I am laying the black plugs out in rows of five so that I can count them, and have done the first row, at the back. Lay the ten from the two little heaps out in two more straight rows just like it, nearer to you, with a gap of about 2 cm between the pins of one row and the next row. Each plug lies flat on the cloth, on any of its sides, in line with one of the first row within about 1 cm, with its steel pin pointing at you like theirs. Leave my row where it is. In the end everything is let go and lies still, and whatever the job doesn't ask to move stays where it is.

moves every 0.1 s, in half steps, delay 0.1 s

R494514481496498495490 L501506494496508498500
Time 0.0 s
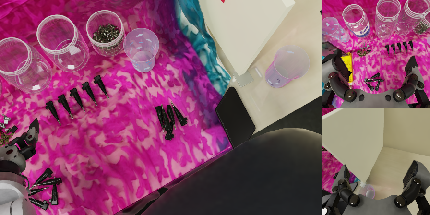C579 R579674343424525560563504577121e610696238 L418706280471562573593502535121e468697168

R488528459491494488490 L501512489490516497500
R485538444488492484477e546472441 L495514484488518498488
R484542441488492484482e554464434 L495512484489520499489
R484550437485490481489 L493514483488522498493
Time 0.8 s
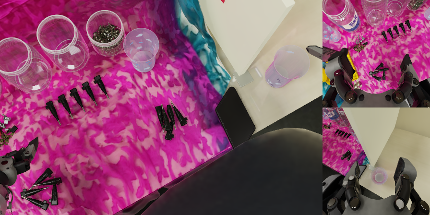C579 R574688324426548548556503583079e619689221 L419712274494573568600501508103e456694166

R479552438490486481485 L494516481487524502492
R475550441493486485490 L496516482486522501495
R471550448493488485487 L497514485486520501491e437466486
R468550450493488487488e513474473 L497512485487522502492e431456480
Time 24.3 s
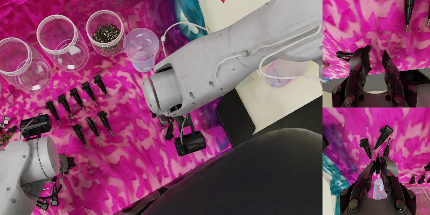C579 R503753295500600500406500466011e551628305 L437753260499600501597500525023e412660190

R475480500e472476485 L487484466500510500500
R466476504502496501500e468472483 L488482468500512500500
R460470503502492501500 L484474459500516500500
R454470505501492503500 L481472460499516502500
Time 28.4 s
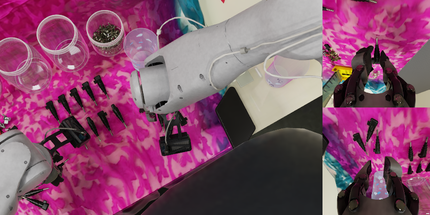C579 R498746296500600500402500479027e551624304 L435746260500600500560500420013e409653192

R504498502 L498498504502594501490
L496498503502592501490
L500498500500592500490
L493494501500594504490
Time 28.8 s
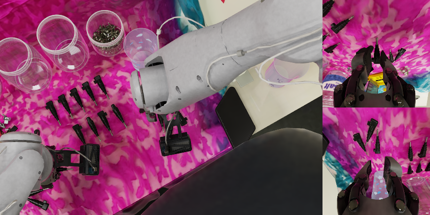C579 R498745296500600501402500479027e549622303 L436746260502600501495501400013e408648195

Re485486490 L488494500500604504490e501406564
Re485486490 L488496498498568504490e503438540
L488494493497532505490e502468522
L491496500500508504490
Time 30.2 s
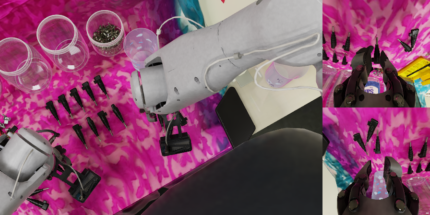C579 R498745296500600501402500479027e547620302 L435747262501600501440501420013e409633208

L506524547499532502490e539484574
L505526546499530502490e545488572
Re490492492 L504528543498532504490
Re489490492 L500536537501532503490
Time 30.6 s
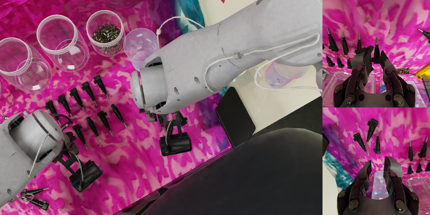C579 R498745296500600500402500479027e547620301 L438752272502600500423501436013e416632221

L506542531499532502490
L502544508497518501490
L502540501497508501490
R500526500 L499530493
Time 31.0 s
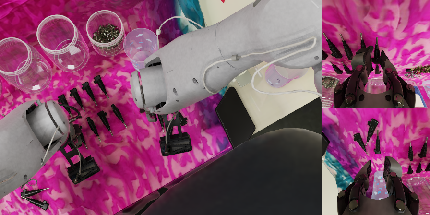C579 R498745296500600501402500479027e545620301 L438759278501600501413501451013e423635229

R500554500 L503520495
R503570499 L503512495500500500514
R501570498 L503508495500500500505
R501554498 L503506495498500499508
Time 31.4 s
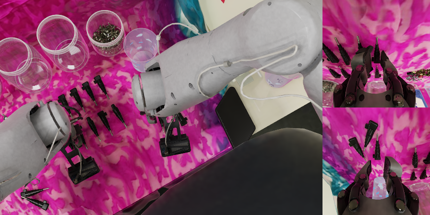C579 R498755296500600501402500479027e543626300 L438761278500600500413500451017e424638229

R501542498 L501506494
R500526500 L503488495
R501516498 L504472493500498500500
R500508500500500500485 L491462479500486500500
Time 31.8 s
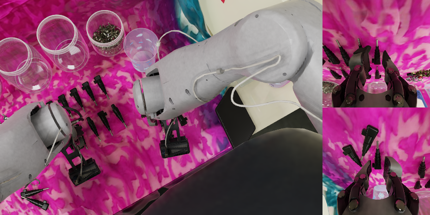C579 R498762296500600500402500479027e542633300 L438761277500600499413500451023e423637228

R499504502500500500485 L481460460503476499500
R499502502500500500486 L477474442501474498500
R499502502502500501493 L478486436501474498500
R500486500502500501494 L477496433500474500505
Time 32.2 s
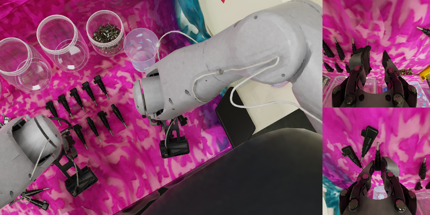C579 R498763296500600500402500480014e542633299 L435755268500600500421500438023e416632220

R500470500500498500494 L478498431498474499505
R488460493500494500490 L478496431499474497500
R477462488499492502490e502478501 L480496428499472497500
R470466479499488502490e495482497 L481488430498472499500
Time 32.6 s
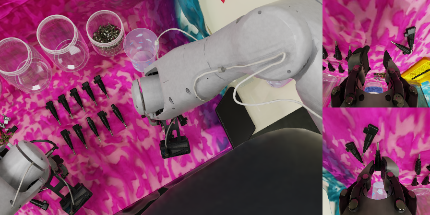C579 R497758295501600501403501477014e542629300 L430754255500600501434501425027e409631208

R473472478499490502490 L486482442498476499500e482478449
R481480485502492501490 L491484466501484498500e492476473
R477478480500492500490 L487476470502484501500
R466470475500490500490 L484470459500476500500
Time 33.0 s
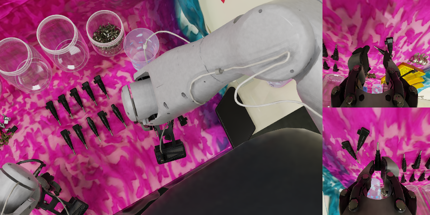C579 R493753291500600500404500471014e540626298 L427751244501600500446501416027e405628198

R463468473502488501490 L485470460500472500500
R467472477502488501490 L487474470500474500500e494478458
R482484488500492500490 L494484485501486498500e498482483
R491494495 L495494497
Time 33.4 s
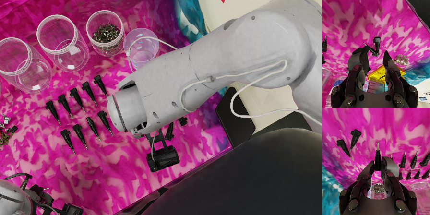C579 R487748286500600500407501464014e537624296 L425746237501600500461500408027e403625189

R498498504
hold
hold
R478506486502496501490
R456514467502492501490
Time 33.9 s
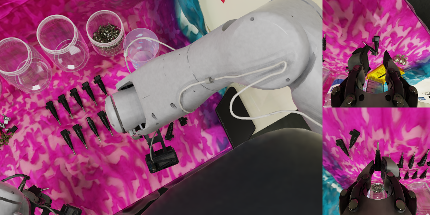C579 R486747286500600501407501463014e536624295 L425745237501600500462501407027e403625189

R445520450499490502490 L498522499502500505500
R445520447497492501490 L497544501504500509500e506516535
R460514460498494499490 L504542493501500507500e506514535
R458516461500492500490 L501544489500502509500
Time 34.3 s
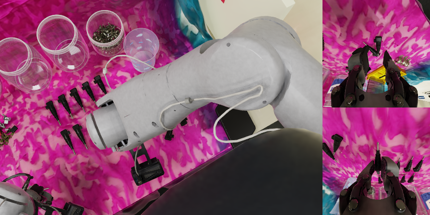C579 R477750278500600501409500458014e529629289 L424750238497600503463502407027e404626192

R451522457500492500490e473546469 L500554496503502511500
R460520460499494502490e481542476 L505546491501500507500
R467528461497494501490 L507536492
R467538468500492500490 L504532497499500502500
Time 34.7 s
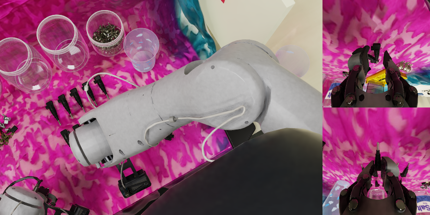C579 R469754271500600501411500454014e524636284 L424758237491599505462501407027e405631196

R478542477 L502526496
R493538487 L505518496
R499526497e505534498 L502510496500502500486
R499516497e509526505 L503506499500502500486
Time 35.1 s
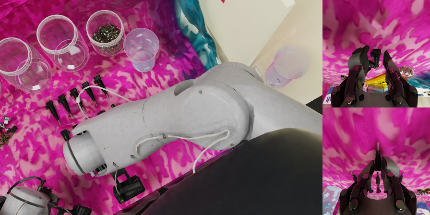C579 R465761268500600502413501451014e522643278 L424762237490599505462501407025e406634198

R501508494496502500514 L502504496500500500486
R501504498 L502504496500500500493
R500502500500500500507 L503488495498500499494
L503472495497500496495
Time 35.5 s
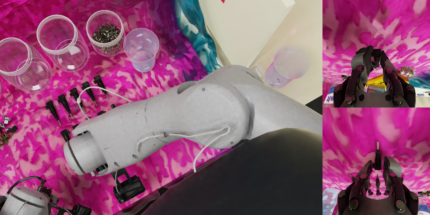C579 R465762268500600501413500451025e522646279 L424762237490599505462501408014e406634198

R501486498 L504470505496490486495
R501470498 L504478509494480478490
R521460512499514502500e528476545 L500484513496472486490
R543460526500526500500e547474564 L497486514501468498490
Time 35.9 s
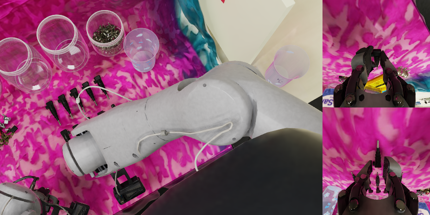C579 R466759268500600501412500452024e524643281 L426758237500600500471500404014e405631196

R561476531498530499500 L505490512502468501490
R564488533499528502500 L511492504500468500490
R546496520497518501500 L508496502500480500490
R545498522498518499500e522474523 L507496504499480497490
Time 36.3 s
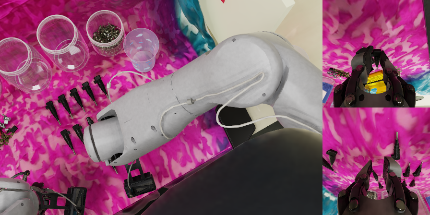C579 R477755274500600501405500469024e533640292 L426755239500600501493501400014e404632194

R554498527500524500500e525468525 L509494505498472499490
R546498528503516499500 L504494505500482500490
R546496525500518500504 L507496504500482500490
R556494526500526500500e537476527 L509494505500472500490
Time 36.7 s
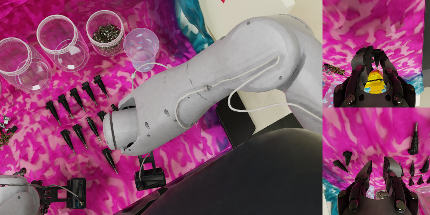C579 R485755278500600501402500483024e539636297 L427754240500600501508501400014e404632193

R544496524501518498500e523476517 L509496505500482500490
R539486524501516498500 L508496502500480500490
R541476520500522500500 L509494505500474500490
R535480519500518500500 L507496504501482498490
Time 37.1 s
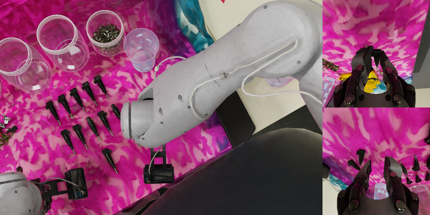C579 R494753282500600501400500498027e544632301 L429753241500600501526501403014e404633193

R533478518500520500500 L517486514500480500490
R540470519500526500500 L530474524498470499490
R539470521500528500500 L537470532501470498490
R532474520500530500500 L528474529502470501490
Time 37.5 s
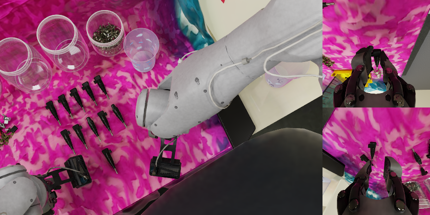C579 R501748285500600501401500514027e552627305 L433749244500600500544500410014e404633194

R519486511500518500500 L515484518500442500490
R507494504 L507494508501418498490
L501502498500410500490e497534471
L501504494498410499490e499538468
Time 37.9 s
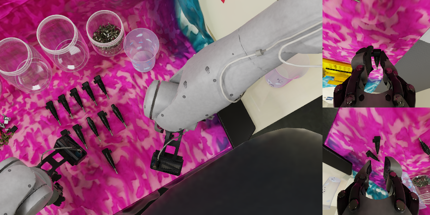C579 R505745287500600501403500524027e556625306 L435746248499600501581502441014e405634194

L507502495499410497490
L505502496499410497490
L505502496499450497490
L504502497499488497490
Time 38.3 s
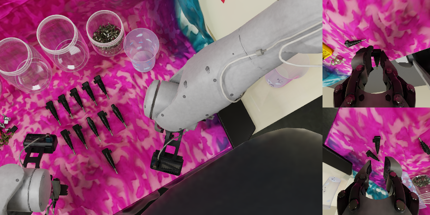C579 R505745287500600501403500524027e556625306 L435747248499600501600501499014e405640189

hold
hold
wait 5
L520508518500488500490
L540516535500474500490
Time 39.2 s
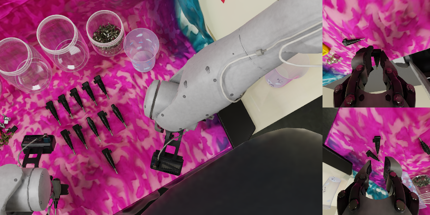C579 R505745287500600501403500524027e556625306 L436747249499600500600501505014e405641190

R500524500 L556520547500472500490
R500546500 L556520547500472500490
R503544499 L543514535501482498490
R502544496 L541516534501484498490
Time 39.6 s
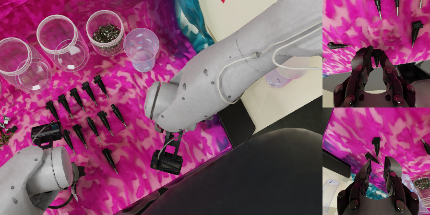C579 R505750287500600501403500525027e555629306 L445750257499600500597501525014e409648199

R499552497 L546522541500476500490
R502544496e499542497 L544518533500482500490
R500534496e503536499 L536526526501480498490
R497530496 L534538530500472500490
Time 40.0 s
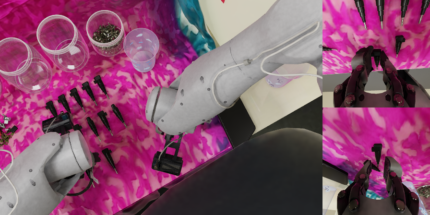C579 R505759287500600501403500524027e553636305 L452754264499600501592501539014e413655205

R499524497 L527540517498482499490
R499516497 L516534504e520532502
R498508499500500500485 L503524499
R498504499500500500485 L505514498
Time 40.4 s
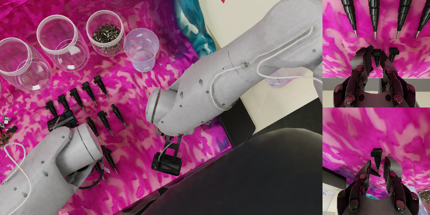C579 R505762287500600501403500525024e553639305 L456761267499600500587501549014e418662207

R498502499500500500485 L505506503501500498514
R498502499500500500493 L503502504500500500505
R499486497500500500494 L502502501500500500508
R499470497500502500494
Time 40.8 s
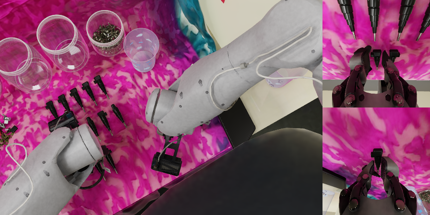C579 R505762287501600501403500525014e553639305 L456763267499600500587501549021e419663207

R494470499499516502494 L503484499
R491480500499532502490 L503468499500502500500
R490486497500536500490 L479458493500518500500
R488488493500536500490 L454458484502534501500
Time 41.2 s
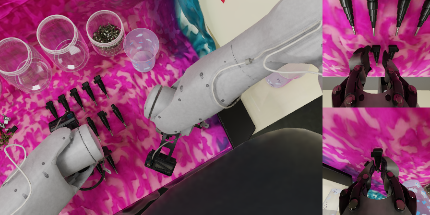C579 R504758287501600501408500540014e555637306 L456759266500600499589500546023e417661206

R487490491499536502490e516520504 L432474474501538503500
R490490490499536502490e520524504 L429486471501538503500
R494494490497522501490 L453494481501520503500
R493494492497522501490 L454496480501520503500
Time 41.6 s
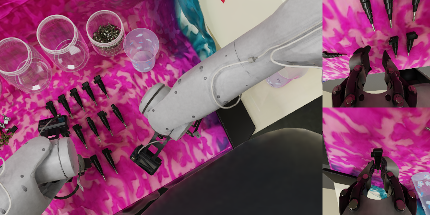C579 R502756286500600501421500561014e557640306 L445755261500600500597500523023e411651201

R489492494500532500490 L446496473500534500500
R491494495500520500490 L452496479499520502500
R492496493499520502490 L452492483501520503505
R489494494500532500490 L444492476502534501505
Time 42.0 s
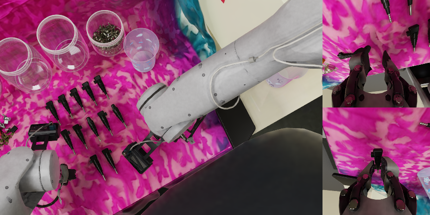C579 R501754285500600501433500574014e558641306 L437755256500600500600500505024e408647197

R492494493498522499490 L453494481501520503500
R489494494497522501490e509516500 L459482482499520502500
R491494495500528500490e512520500 L459474482500530500500
R493496496499522502490 L461478488501520503500e491486470
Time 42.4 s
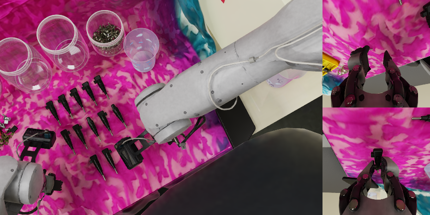C579 R499753284501600501448500585014e558643306 L429753251500600500599500485028e406643192

R478484486499524502490 L466474486502524501500e494486469
R463472480500534500490 L467470482501534498500
R456470476499534502490 L458470481501536503500
R462476482499534502490 L463472489501536503500
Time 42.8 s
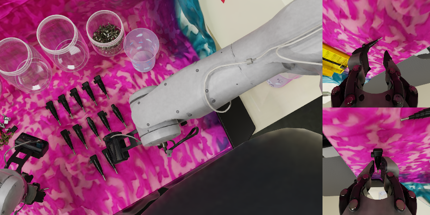C579 R495749282501600501468500595014e558645306 L421748247500600500593500464028e404639186

R479488488499564502490 L482482495502566501500
R489496494499594502490 L492492502502596501500
R500500496497602501490e532562492 L498496504500604500500
R500502496497602501490e537572486 L497496505502604501500e501504498
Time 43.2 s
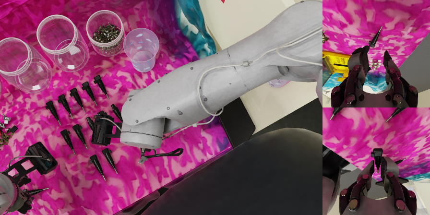C579 R491747281501600501521498598014e558650304 L418746245501600500559500420028e403636184

R500504491495558502490 L495496504502558501500e501508494
R499504493496514500490 L500500500500512500500
hold
hold
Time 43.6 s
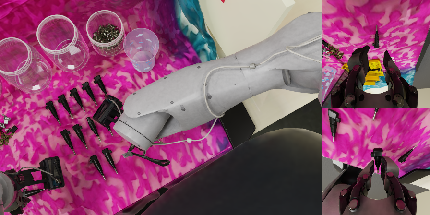C579 R491747280501600500554500584014e562658303 L418745246500600501528501404028e403636183

hold
hold
R479508488499514502490
R460516481499528502490
R451522473496528500490
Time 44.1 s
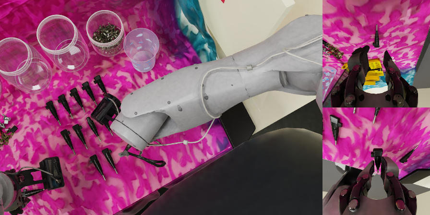C579 R489748280501600500560500580014e560659302 L417745246500600501528501404028e403636183

R470514479500518500490
R470512479502522501490e415404501
R464518487507530499490e401402489 Le499486511
R450524491510538499490e396428468 Le498484512
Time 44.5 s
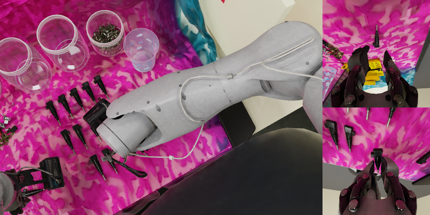C579 R482751274500600495570504571014e551657299 L418745245500600501528500404028e403636184

R449536497511544497490e410466456 L498496504
R452544496509544496490e429498450 L500498504
R471542498505524498490 L502526501
R493538496 L503554499
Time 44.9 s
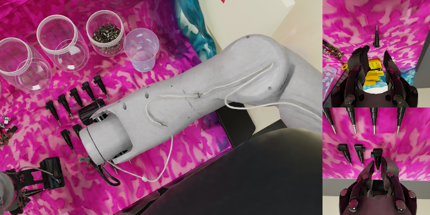C579 R474758272500600498586501550014e537651293 L417746246500600501528501404028e404636185

R503526499 L502568492
R503516499e479486488 L503570490
R500508500503500499514e478476490 L502556492
R500502509 L502542492
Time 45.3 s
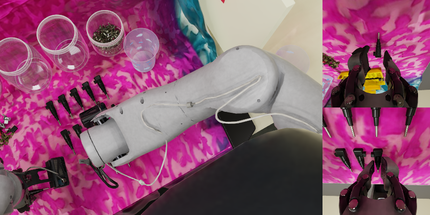C579 R473763271500600498587501549014e535652290 L418758246500600501528501404028e405640190

R500502504502498501507 L500526496
L500518496
R503484504e488470500 L500510496500502500485
R502468501e486454504 L500506496500502500485
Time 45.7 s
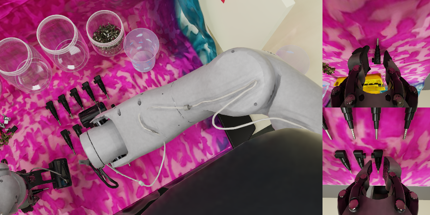C579 R473762271500600499587501549024e533650290 L418762246500600501528501404025e406643192

R514460517503480499500 L500502496500500500485e500490512
R531464526502464501500 L500502496500500500493e500490513
R547476539503460499500 L500486496497502501494
R554488543503462499500 L499470497497502501495
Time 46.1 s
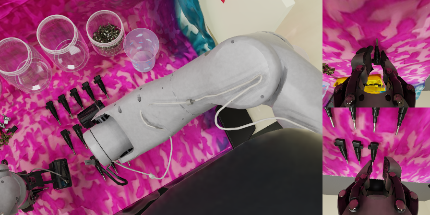C579 R477756273500600499578501563023e533639292 L418762246500600501527501404014e406642193

R557496542503462499500 L503468506502518501495
R558498541501462498500 L507474508502532501490
R558498541501462498504 L513480505501536498490
R558498541501462498500 L512480507501538498490
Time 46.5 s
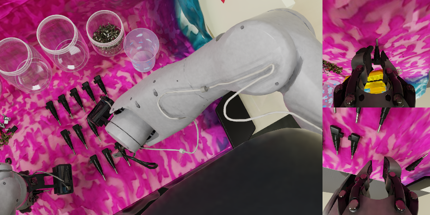C579 R487755281500600499557501582024e536631295 L419758246500600500512500401014e405639192

R558496541501462498500 L512482507502538501490
R558494541501462498500e531474519 L514482508502538501490
R554482539501464498500e533468518 L519484508500538500490e503468529
R549476531500468500500 L516484509500534500490e504464534
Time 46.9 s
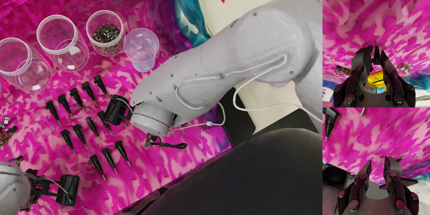C579 R498754288500600499531500595027e540624298 L422755247501600501484501401014e405636194

R531480522500480500500 L506488506500522500490
R531478522501476498500 L519480508500524500490
R537472525500466500500 L536470513500534500490
R537470527501462498500 L541468516500540500490e510456540
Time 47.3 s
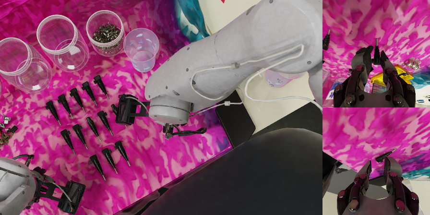C579 R505749292500600499510501599027e544618299 L426751248501600500464501407014e405631199

R532474524503462499500 L530472512500538500490e513452543
R518484512502434501500e506478497 L511482504499522502490
R510496503500404500500e497488494 L500492500499506502490
R504500500498396499500 L495498497
